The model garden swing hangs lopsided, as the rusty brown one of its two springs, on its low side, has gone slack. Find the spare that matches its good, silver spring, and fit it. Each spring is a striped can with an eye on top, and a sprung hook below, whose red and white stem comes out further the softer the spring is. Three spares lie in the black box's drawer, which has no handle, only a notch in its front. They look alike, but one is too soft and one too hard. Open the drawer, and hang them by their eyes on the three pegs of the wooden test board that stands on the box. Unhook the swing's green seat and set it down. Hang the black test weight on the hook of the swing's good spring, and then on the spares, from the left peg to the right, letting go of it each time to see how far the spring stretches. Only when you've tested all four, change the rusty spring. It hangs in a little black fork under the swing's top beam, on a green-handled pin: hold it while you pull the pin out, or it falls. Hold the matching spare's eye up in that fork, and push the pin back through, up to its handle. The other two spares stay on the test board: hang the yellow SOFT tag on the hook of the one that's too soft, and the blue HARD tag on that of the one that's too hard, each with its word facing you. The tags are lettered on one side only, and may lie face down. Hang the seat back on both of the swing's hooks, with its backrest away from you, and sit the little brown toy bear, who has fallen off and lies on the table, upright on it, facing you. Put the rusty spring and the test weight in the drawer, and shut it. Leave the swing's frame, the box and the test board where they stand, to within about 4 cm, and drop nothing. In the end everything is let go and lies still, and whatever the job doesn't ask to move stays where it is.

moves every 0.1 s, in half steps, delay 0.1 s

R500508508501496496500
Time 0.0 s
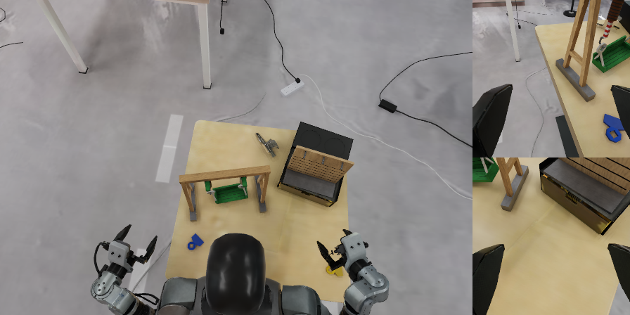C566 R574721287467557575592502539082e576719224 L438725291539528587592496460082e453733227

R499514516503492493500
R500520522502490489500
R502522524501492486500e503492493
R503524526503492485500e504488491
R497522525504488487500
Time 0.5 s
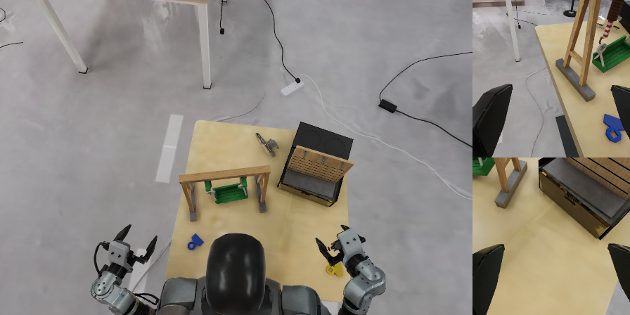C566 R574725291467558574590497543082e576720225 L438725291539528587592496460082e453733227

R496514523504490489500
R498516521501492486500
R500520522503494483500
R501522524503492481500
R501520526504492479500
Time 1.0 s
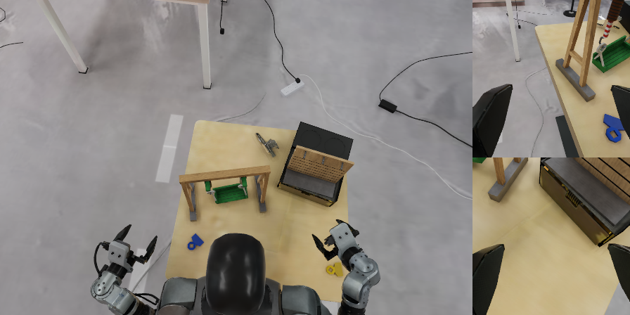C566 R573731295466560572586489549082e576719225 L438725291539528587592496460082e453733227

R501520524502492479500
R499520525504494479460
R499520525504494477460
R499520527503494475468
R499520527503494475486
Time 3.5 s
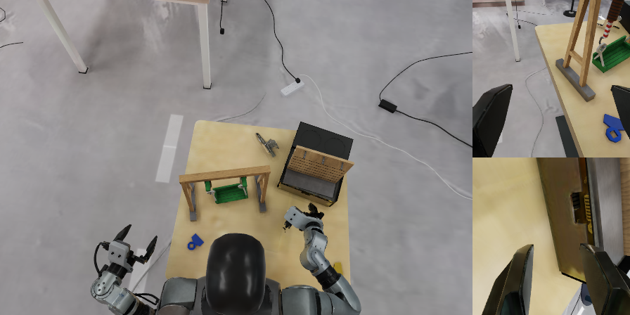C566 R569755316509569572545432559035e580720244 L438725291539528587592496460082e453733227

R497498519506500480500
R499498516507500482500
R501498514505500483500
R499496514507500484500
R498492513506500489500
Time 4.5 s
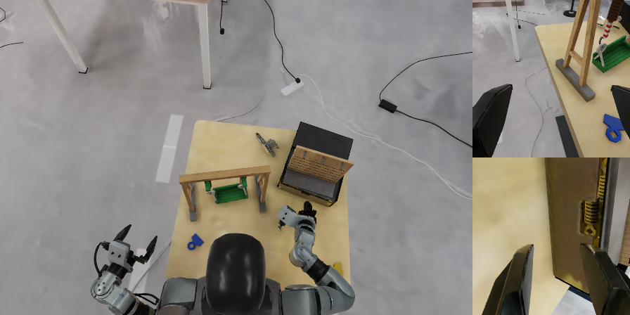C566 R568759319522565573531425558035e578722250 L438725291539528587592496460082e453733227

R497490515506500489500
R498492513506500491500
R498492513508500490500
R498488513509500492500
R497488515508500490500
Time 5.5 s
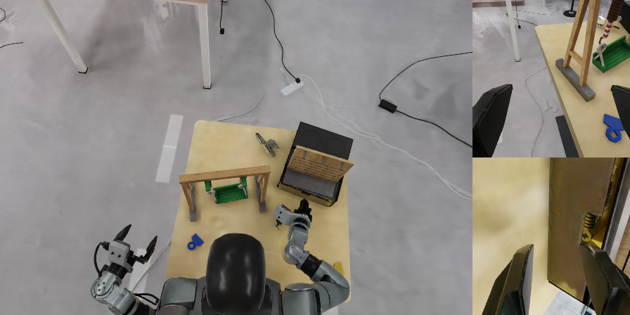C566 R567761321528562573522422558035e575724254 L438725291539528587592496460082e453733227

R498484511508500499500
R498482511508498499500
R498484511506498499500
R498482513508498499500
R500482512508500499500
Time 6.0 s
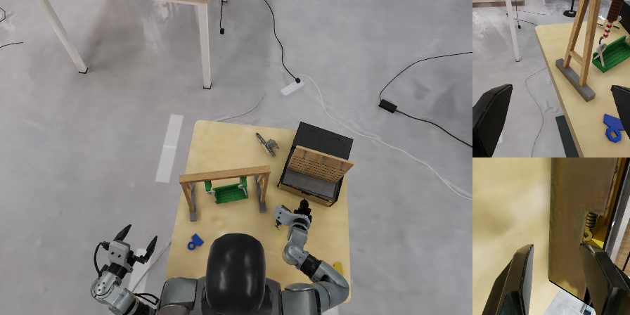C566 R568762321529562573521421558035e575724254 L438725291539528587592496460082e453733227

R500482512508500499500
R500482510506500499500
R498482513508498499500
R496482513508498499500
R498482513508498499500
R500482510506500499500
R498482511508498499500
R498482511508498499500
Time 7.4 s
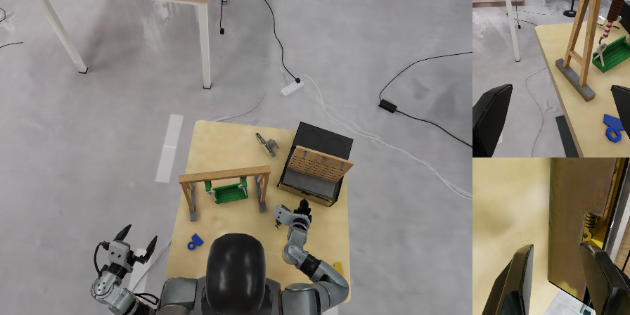C566 R567761321529562573521421558035e575724254 L438725291539528587592496460082e453733227

R498482511506498499500
R498482511506498499500
R498482513508498499500
R498482513508498499500
R498482513508498499500e500498502
R498482511508498499500e501498504
R500482510508500499500e501498504
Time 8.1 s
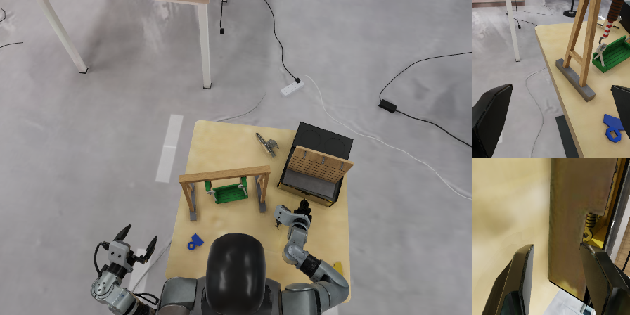C566 R568761321529562573521421558035e575724254 L438725291539528587592496460082e453733227

R500484510506500499500e501498504
R496486509
R496484511
R498484511506498501500
R496484511506498501500
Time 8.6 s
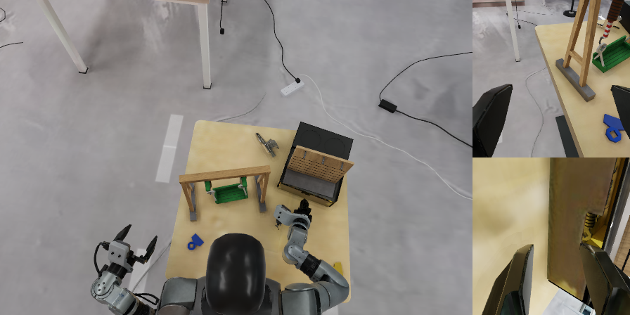C566 R568761321529562573521421558035e575724254 L438725291539528587592496460082e453733227

R498484511506498501500
R498484511506498499500
R498484511508498499500
R498484511508500499500
R498484511506500499500
R498484511
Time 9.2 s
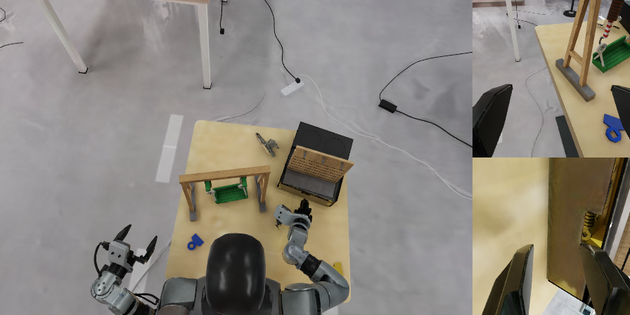C566 R568761321529561573521421558035e575724254 L438725291539528587592496460082e453733227

R498484511506498499500
R498484511506498499500
R498484511508498499500
R500484510508498499500
R500484510506498499500
R500482510506500499500
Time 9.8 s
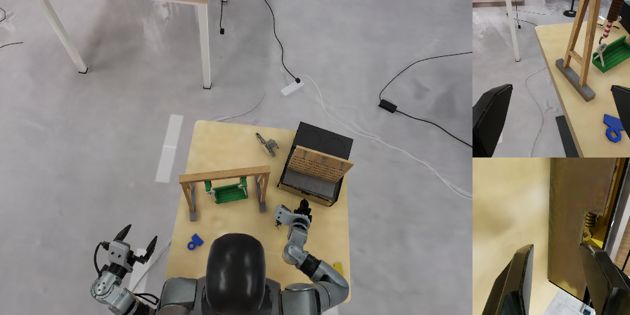C566 R568761321529562573521421558035e575724254 L438725291539528587592496460082e453733227

R500482510506500499500
R498484511506498499500
R496484511506498499500
R498484511508498499500
R498484511506498499500
R498484511508498499500
R500482510506500499500
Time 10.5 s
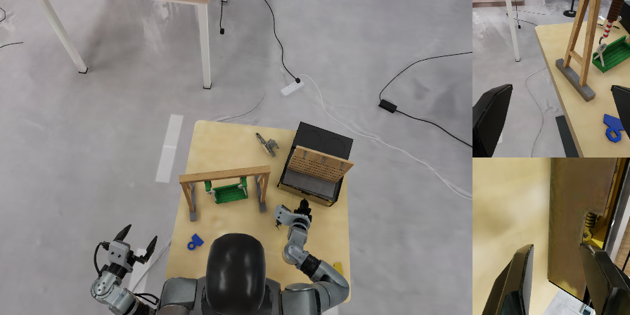C566 R568761321529562573521421558035e575724254 L438725291539528587592496460082e453733227

R498482511506500499500
R498484511506498501500
R498484511508498499500
R498482511508498500500e500498502
R498482511508500499500e501498504
R496484511506498501500e501498504
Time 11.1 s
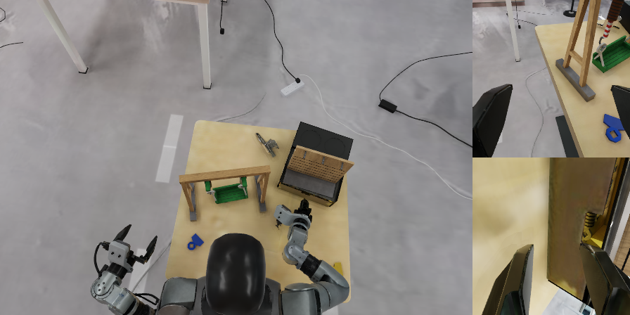C566 R568761321529561573521421558035e575724254 L438725291539528587592496460082e453733227

R496484511506498499500e501498504
R496484511506498501500
R498484511
R498484511506498499500
R498484509
R498484509
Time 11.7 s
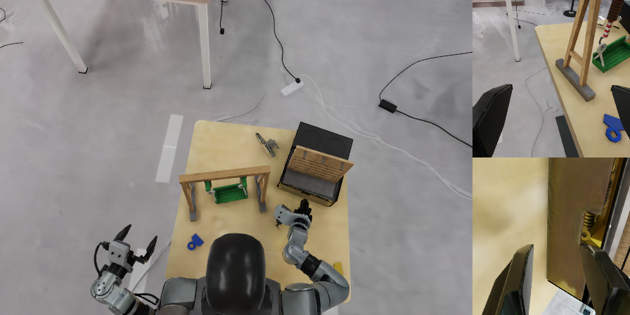C566 R568761321529561573521421558035e575724254 L438725291539528587592496460082e453733227

R498484511506498499500
R498484511506498499500
R498484511506500499500
R498484511506500499500
R498484511508498499500
R498484511508498499500
R498482511508498499500
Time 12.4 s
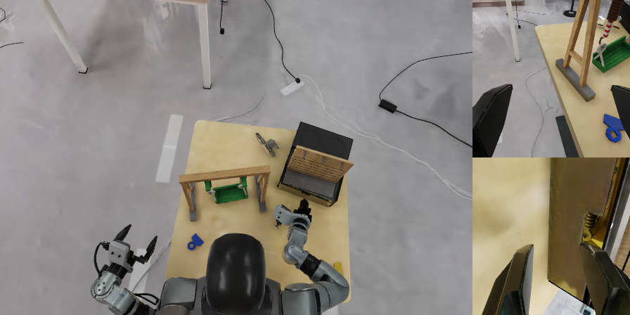C566 R568761321529562573521421558035e575724255 L438725291539528587592496460082e453733227

R498482513508500499500
R498482513508500500500
R501484516506498499500
R501486518506498499500
R504492524506498499500
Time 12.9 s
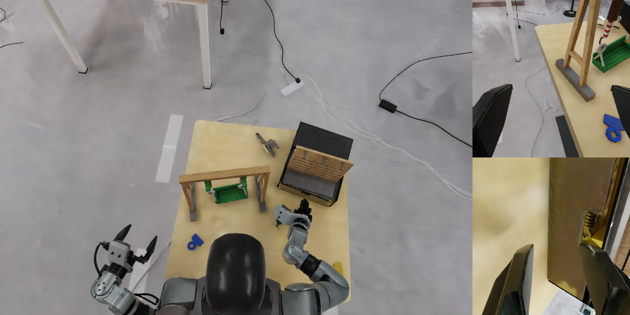C566 R568761321529562573521421558035e575724255 L438725291539528587592496460082e453733227

R508496529506500501500
R507498535506500501500
R509498535506500501500
R508498531506498499500
R505496528506498499500
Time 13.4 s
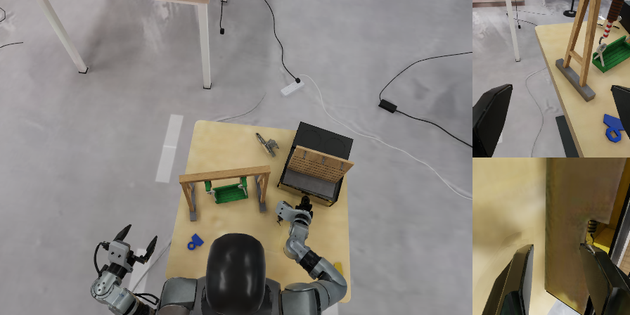C566 R570764325530562573521421558035e574724256 L438725291539528587592496460082e453733227

R503494528506498501500
R504492530508500500500
R506486529506500501500
R502486524502500502500
R501488514494500503500
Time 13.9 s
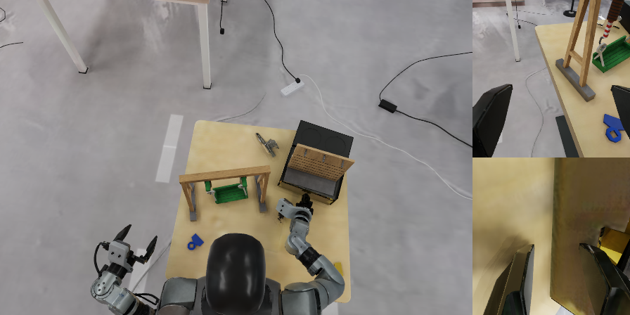C566 R571767328529563572522422559034e573725258 L438725291539528587592496460082e453733227

R500490510491500504500
R497490505489498504500
R496490501489498506500
R493492495489498506500
R488492492489498506500
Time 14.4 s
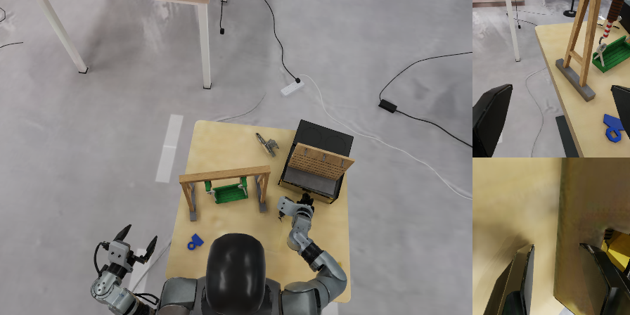C566 R571767327526571566524429566034e574723260 L438725291539528587592496460082e453733227

R487492486487500507500
R485492483485500509500
R484492479485498509500
R483492477485498509500
R485492483489498506500
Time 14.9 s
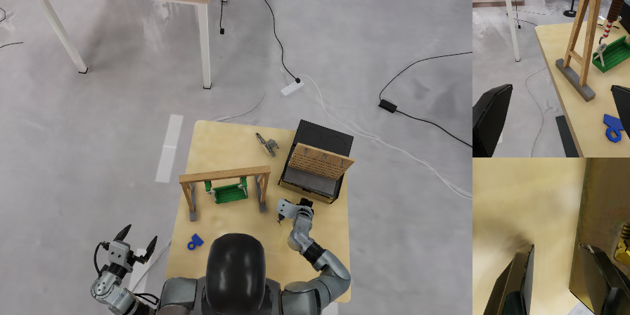C566 R569767322522580556528440575034e576720260 L438725291539528587592496460082e453733227

R487490484494498503500
R486490482496496503500
R486490478496496503500
R490490488
R490488488
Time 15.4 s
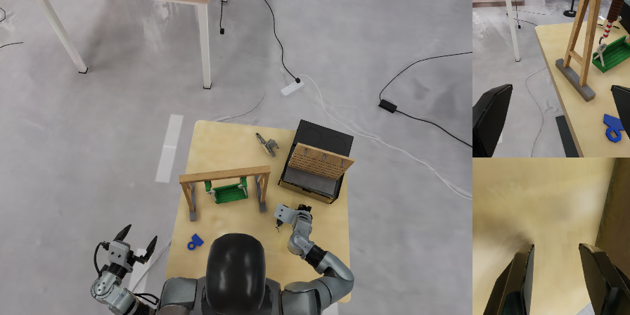C566 R566768316519585549529447580034e577719259 L438725291539528587592496460082e453733227

R489488484504496499500
R488488478504494499500
R489488484504496499500
R489488484506496499500
R488488482506496499500
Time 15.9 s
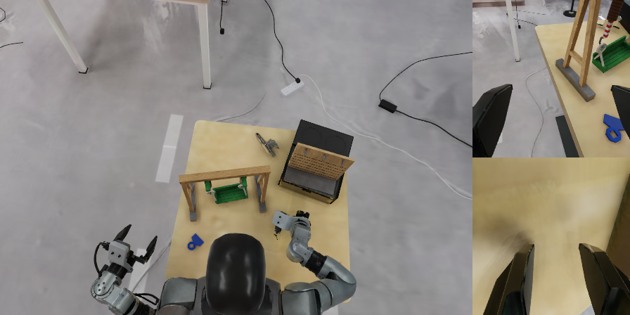C566 R564768310518586548528448581034e578719257 L438725291539528587592496460082e453733227

R486488480506494499500
R486488482506494499500
R486488482506494499500e500508480
R488488482506496499500e499508476
R486486480506496501500
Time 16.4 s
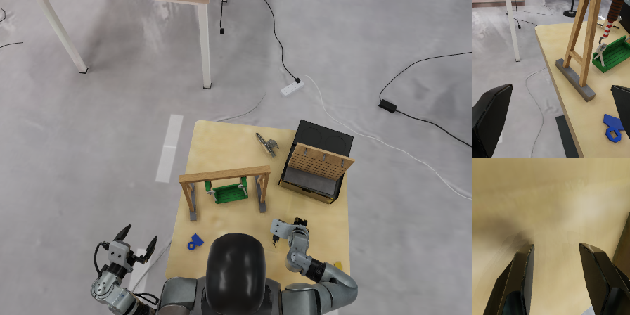C566 R562768303517586549525448582034e579720253 L438725291539528587592496460082e453733227

R485488485506494501500
R485488483506494501500
R486488482506494499500
R486488478506496499500
R489488486508496499500e493512473
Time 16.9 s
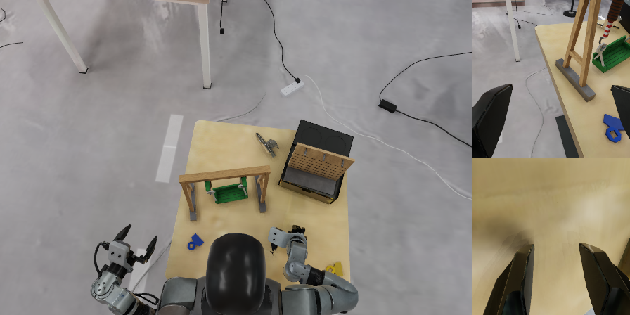C566 R559768297515586549523449583034e579721249 L438725291539528587592496460082e453733227

R489488484506496501500e491514465
R490486488508496500500
R490486492506496499500
R487484494508496500500
R489482494506496501500e492508479
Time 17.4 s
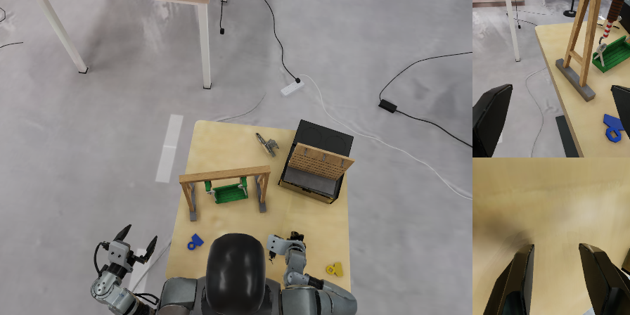C566 R557768292515585550521448583034e578722243 L438725291539528587592496460082e453733227

R491474496508490500500e500500465
R494464503514484499500
R497456505518474499500
R494456501520468500500
R490466500515474503500
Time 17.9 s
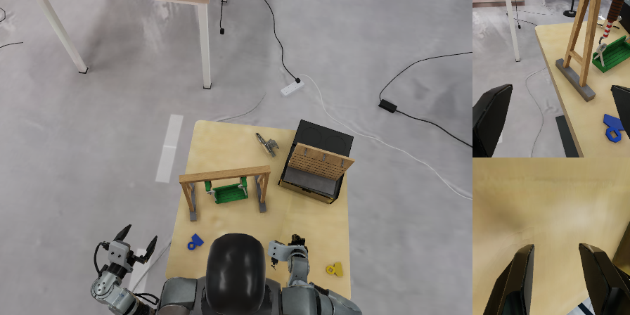C566 R558764289512583555512444582034e580719236 L438725291539528587592496460082e453733227

R486466503515472505500
R490464502517468505500
R492468500515472505500e516438464
R485470507516478507500e505460473
R487474515513488506500
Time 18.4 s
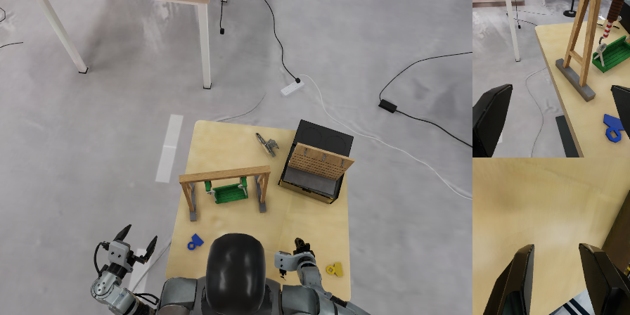C566 R559759286500579561497439579034e585705229 L438725291539528587592496460082e453733227

R490482514509492502500
R491488508506496501500
R493492503
R494492503
R495492505
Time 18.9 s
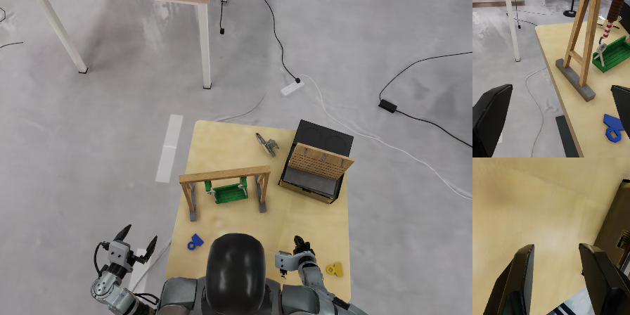C566 R558758288496577564495436576034e585704228 L438725291539528587592496460082e453733227

R495492505
R495492505
R496492503
R496492503
R495492505
R495492505
R494494503
R494494501
R494494503
R494492503
R494494503
R494492503
R494492503
R494492503
R494492503
R494492503
R500492512506500499500e498506502
R514492532511506496500e495520505
R533496557519514492500e487542508
R550496580524522489500e479562518
R558496593526530487500e471574530
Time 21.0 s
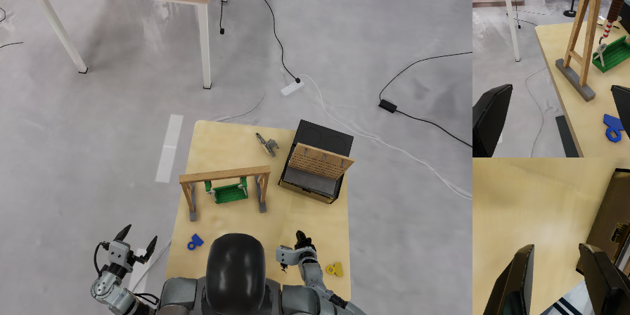C566 R562758294502572569498431572034e584709229 L438725291539528587592496460082e453733227

R557496599524534487500e464580545
R549498599521536492500e454578558
R538502593515534495500e449568565
R522502583512530500500e447554567
R509500571508524500500e451540564
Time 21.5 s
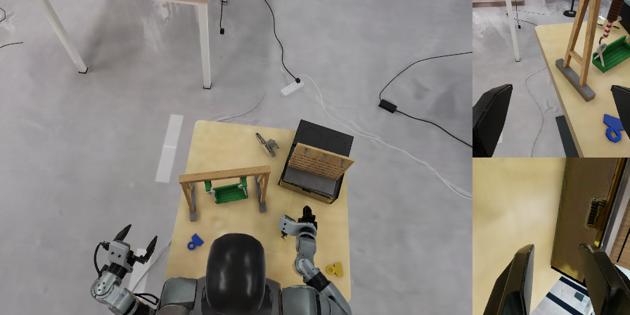C566 R569759316521561576513421560034e574726240 L438725291539528587592496460082e453733227

R500498555504518501500e459526553
R498494535502510500500e472514536
R501490518504506497500e489506516
R502486510
R500484510506500499500
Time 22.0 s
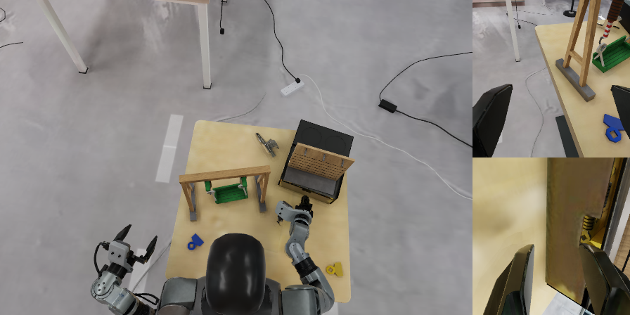C566 R569761324528562573521421558034e567731249 L438725291539528587592496460082e453733227

R496486509506498499500
R496484509506498499500
R498484509506498499500
R498486509
R498486509
R498486509
R498486509
R498486509
R498486509
R498486509
R498486509
R499486506
R499488504
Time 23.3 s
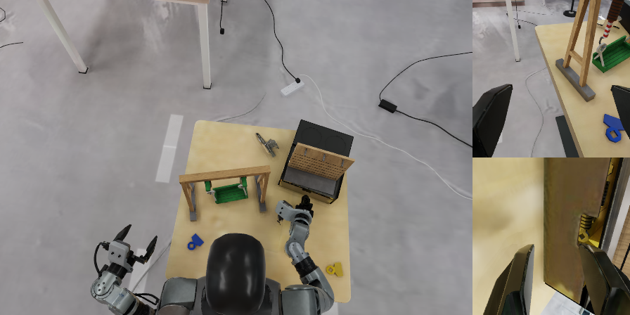C566 R569761325529561574521421557034e567731249 L438725291539528587592496460082e453733227

R499492504
R501494504
R501494504
R500496502
R500496502
R500496502
R500496502
R500496502
R500496502
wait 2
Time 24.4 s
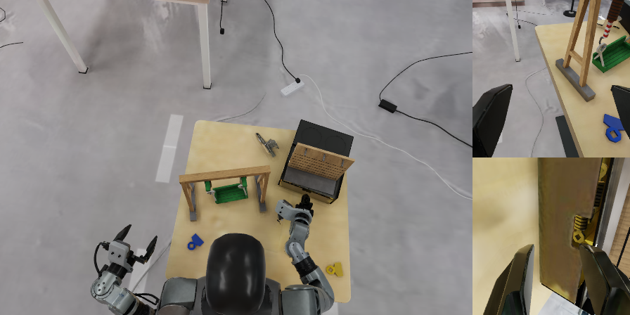C566 R569760325529560575521420556034e567731250 L438725291539528587592496460082e453733227

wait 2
R501502504
R503504506
R503508506
R503510506
R501510506
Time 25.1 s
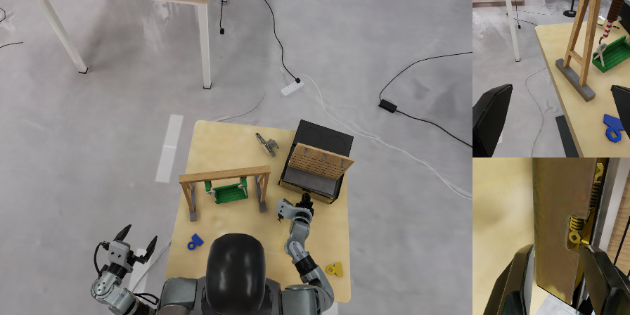C566 R569759327529559576519419555034e567731250 L438725291539528587592496460082e453733227

R503512506
R503512504
R500510502
R501510504
R501510504
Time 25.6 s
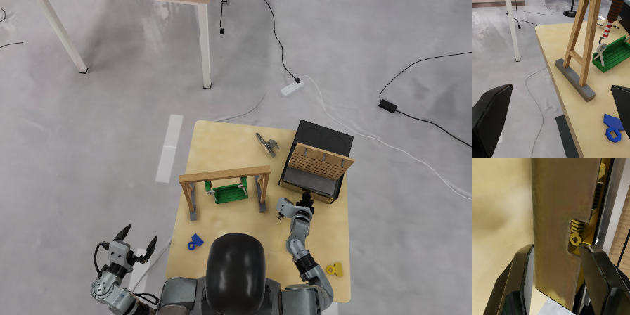C566 R570760328529559576519419555034e567731251 L438725291539528587592496460082e453733227

R501510506
R501510506
R501510504
R502510502
R500508502
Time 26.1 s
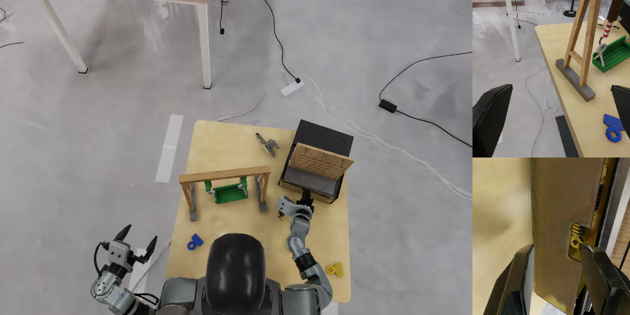C566 R570761329529559576519419555034e566731252 L438725291539528587592496460082e453733227

R500508502
R500506500
R500506500
R498506498
R500506498
R500504498
R500506498
R500506498
R500506498
R500506498
R500506498
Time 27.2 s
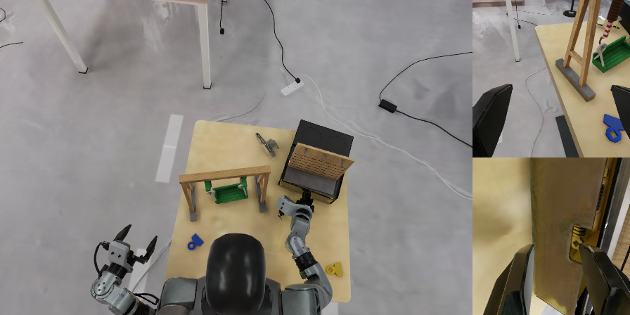C566 R571762330529559576520419555034e566731253 L438725291539528587592496460082e453733227

R500504498
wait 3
R500502502
R500504502
R501506508
R502506512
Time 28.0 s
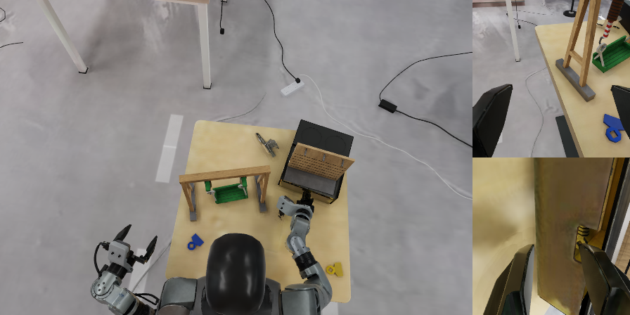C566 R571763330529560575521420556034e566731253 L438725291539528587592496460082e453733227

R505508513
R506510511
R504510509494500503500
R501508506493500503500
R500508500489500504500
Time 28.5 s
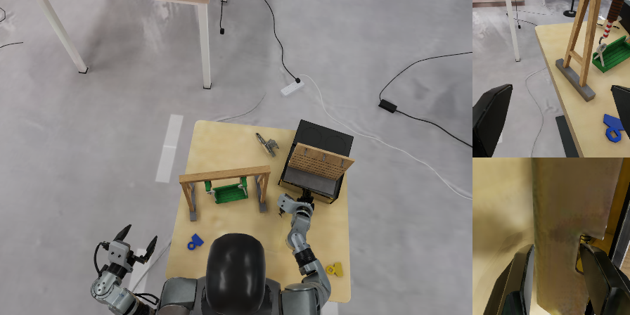C566 R571765332528561574521421557034e566731255 L438725291539528587592496460082e453733227

R501506496485500505500
R500504492483500505500
R498504488483500505500
R495504485483500505500
R492504481483500505500
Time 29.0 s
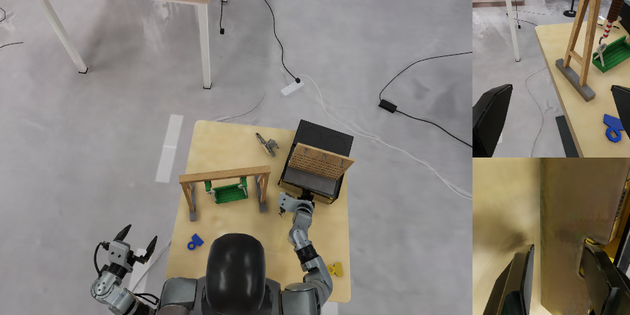C566 R571765331525570567524428565034e567729257 L438725291539528587592496460082e453733227

R489506476481500508500
R489506472479500508500
R488506468479500508500
R487506464481498508500
R488506470485498505500
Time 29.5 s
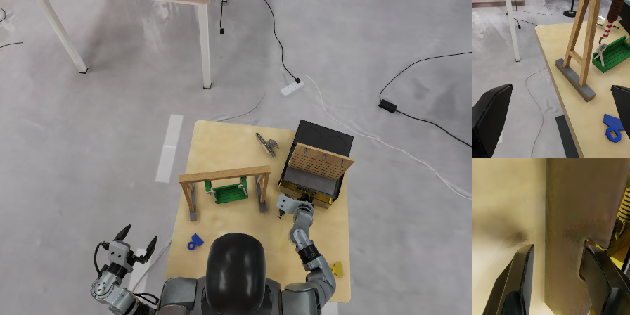C566 R569765326521579557528439574035e569728257 L438725291539528587592496460082e453733227

R488506470488498502500
R490506467490498502500
R489502465492498501500
R494502477
R494502477
